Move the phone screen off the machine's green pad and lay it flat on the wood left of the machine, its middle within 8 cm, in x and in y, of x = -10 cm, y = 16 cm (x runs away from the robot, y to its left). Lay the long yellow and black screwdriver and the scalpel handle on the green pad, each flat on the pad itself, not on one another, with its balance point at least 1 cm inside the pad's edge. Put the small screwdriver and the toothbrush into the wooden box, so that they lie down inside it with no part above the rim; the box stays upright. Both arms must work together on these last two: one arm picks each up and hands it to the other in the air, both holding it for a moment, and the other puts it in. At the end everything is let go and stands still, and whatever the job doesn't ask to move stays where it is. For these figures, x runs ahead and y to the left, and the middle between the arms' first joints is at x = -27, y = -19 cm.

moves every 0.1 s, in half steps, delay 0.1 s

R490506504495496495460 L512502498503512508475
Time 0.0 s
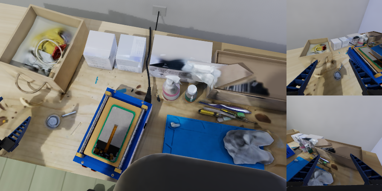C572 R613661287476528593597499526101e582643177 L411662293551527581585498447101e420643192

R481512505492492491460 L526502498509524515475
R483508505495492493460 L520502501506518511486
R483512505492492491460 L520502501506518511500e462472492
R477514506490490489472 L526504498509526517500e452464492
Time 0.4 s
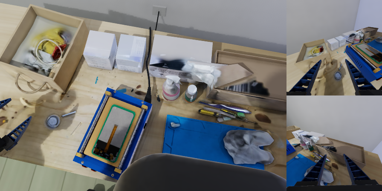C572 R610664288473534590595495530041e584642177 L416662294560527575576510436077e416642193

R481508505493492493488 L519508493502518512500
R483510505492492491500 L519506495504518512500
R479514506492490489500 L526504496509526517500e462474504
R483508505495492493500 L520502499506518513500e462468500
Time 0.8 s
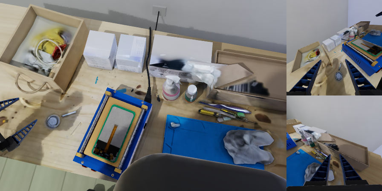C572 R605666289470542586592490537029e587641177 L421663293569531565562522424077e409637193

R483510507492492491500 L519508495504518512500
R477512508490490489500 L528506495507526517500
R479506508495492493500 L518502499506518513500e467474508
R481508505494492491500 L520502499506518513500e464466506
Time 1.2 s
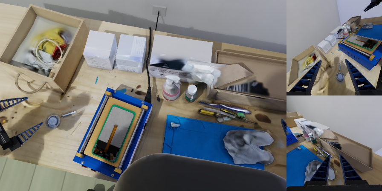C572 R602669290468548582590487542029e589640178 L425663293574536557548531418077e403632195

R477514506492490489500 L525508492505524517500
R481508507495492493500 L522504496506520511500
R481508507493492493500 L522502496506520511500
R479512508490490489500 L526506496507524517500e465468518
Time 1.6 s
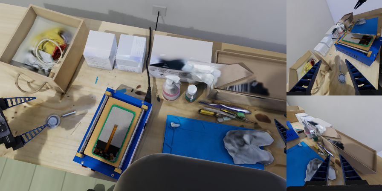C572 R599671291467554578587485547029e591639179 L429665292578540548534538414077e398628198

R481506507494492491500 L520502499506520513500e466462514
R481508505494492491500 L519506493504520512500
R477512506492490489500 L523506494507524517500
R481508507495492493500 L522502496506518513500
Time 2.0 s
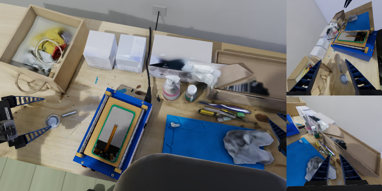C572 R595674292467560573583481553029e594638181 L433665291580547538515545412077e393623201

R481508507493492493500 L522502496508520513500e477472518
R477512506490490489500 L526506496509526517500e470464527
R481506507495492493500 L519504495504520512500
R481508507495492493500 L519504495506520513500
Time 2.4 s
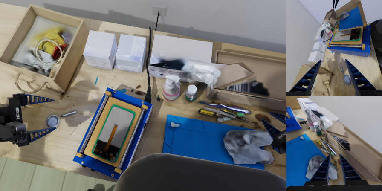C572 R591676293467566567578480559029e597637184 L438666291580554528496551414077e388619206

R479514506492490489500 L525506494509524517500
R481508505494490491500 L522502496506520511500
R481508507492492491500 L520504497506520513500e480472526
R479512508490490489500 L523506494509526517500e477466532
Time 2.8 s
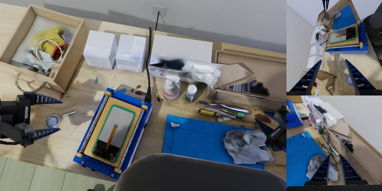C572 R588678294468572562574479564029e599637187 L442667290578559520480554418077e386617210

R481506507495490493500 L519504493506520513500
R481506507495492493500 L520504497506518513500
R479512506492492489500 L526506496509524517500
R481506507495492493500 L520502497506520511500
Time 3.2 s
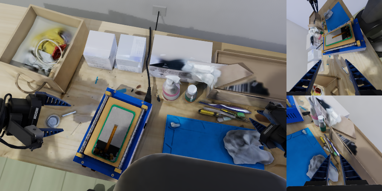C572 R584681295469577556569478569029e602636192 L446668289573567511461555426077e383613216

R481508507495492493500e524484522 L520502497506520513500
R479514508490490489500e529480530 L523506494509526517500
R483510505492490491500 L519502495508520511500
R485508507494492491500 L518504497506518513500e491474532
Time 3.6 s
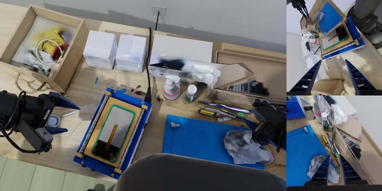C572 R580683296470581550563478574029e605634197 L450668288568573505446554435077e382610223

R483514505492492489500 L523508494509524517500e492470546
R483508507495492493500e521482527 L519504495506520513500
R483508507493492493500e524476533 L519504495506520513500
R483516505490490489500 L524506496509526517500
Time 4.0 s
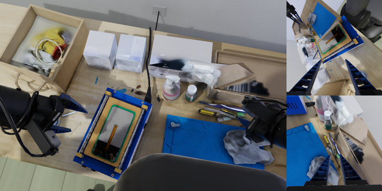C572 R577686297473586543557478579029e608632204 L455670287559581498430550449077e381606231

R485510507494492491500 L519502495506520511500
R485510507494492491500 L519502495506520513500
R481516507490490489500e516480544 L523506492509526517500
R483510507493492493500e520474537 L519502495508520511500
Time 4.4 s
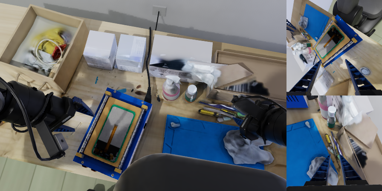C572 R574688298476590537552479583029e609631210 L458671286550586494419545462077e382604239

R489510506494492491500 L518504497506520513500
R483516507492490489500 L521508494509526519500e514492557
R483512507495492493500 L522502496508520511500e509486543
R483510509495492493500e509478539 L519502495506520511500
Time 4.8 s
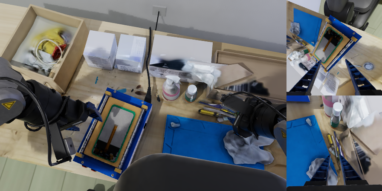C572 R571691299480593532545480587029e610628218 L462672285541591492411538476077e384605248

R483516507490492489500e509474551 L521506494509524517500
R489510506492492491500 L523502494508520511500
R489510508495492493500 L522502496506520511500e520488545
R487514506492492491500 L519506495507522515500e525486555
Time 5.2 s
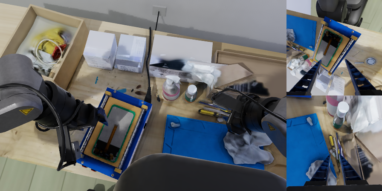C572 R569694300484595525540482590029e610625226 L466673284531595491405530491077e388606257

R483512507493494493500e499480541 L518504497508520513500
R485510509495494493500e503472540 L519504495506518511500
R495510507494492491500 L517504495506518511500
R491510506495492493500 L519502495506518509500e527484540
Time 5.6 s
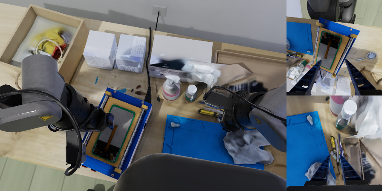C572 R566697301489598519534485593029e608623234 L470674283519598493402520507077e395605266

R489510506495494495500 L515502495505514507500e523474539
R488508504495496495500e499478531 L510502498506514509500
R490508504497496494500e501470532 L512502496503514508500
R499506504497494494500 L513502496503512506500e523484529
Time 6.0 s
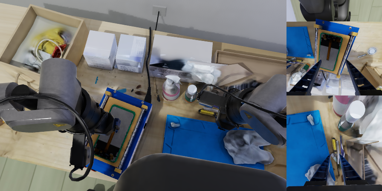C572 R564699302492598516530487594029e607622238 L473675282513599494402514516077e399603273

R497506505497496496500 L510504498505510507500e521474529
R492506503497496496500 L506502499505510507500
R492506503497496496500e496482525 L508502497503510506500
R496504503e500474524 L506502497501506504500
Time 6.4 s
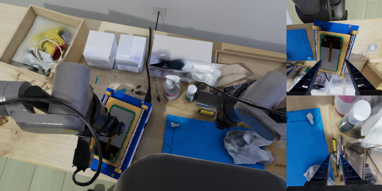C572 R562700302493599514528488595029e606620242 L474675282509600496403509523077e404601278

R501502504497498496500 L508502499501506504500e518472521
R498504502497498494500 L508502499503508506500e522464525
R492506503497496496500 L504500501505508507500
R492506503497496496500e493484521 L508502499503510506500
